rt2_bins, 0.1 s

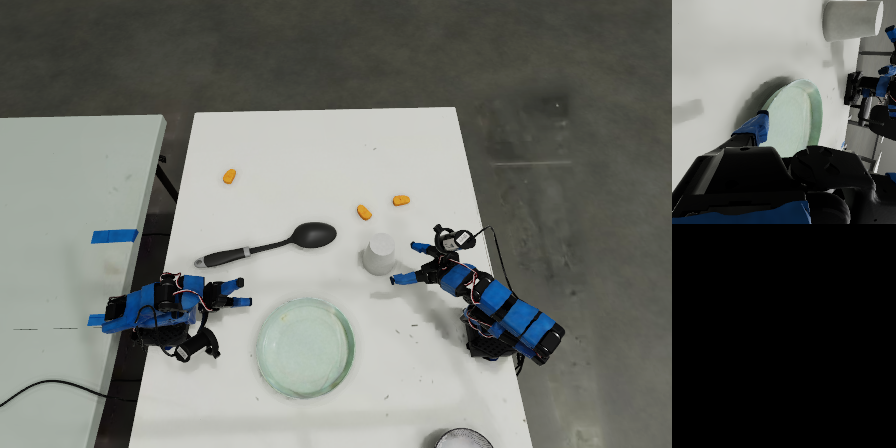R 133 -170 109, 63 66 -41, 72 -69 -2, 81. L 30 155 87, 14 -79 -59, 5 -59 80, 114. Camera -198 -32 844, 47 2 -88, 4 -100 -1

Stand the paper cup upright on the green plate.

0 129 128 129 128 128 128 76 128 128 128 128 128 128 0
